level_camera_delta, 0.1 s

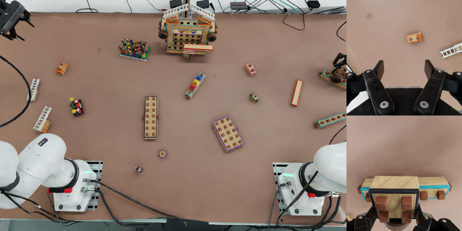R 875 980 564, -20 90 -39, 85 -5 -53, 64. L -642 736 639, 8 99 14, -51 16 -84, 70. Camera 1044, -1 95 33, 100 1 0

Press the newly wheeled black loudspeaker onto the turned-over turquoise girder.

R500499499500500501460 L500500500500500500501
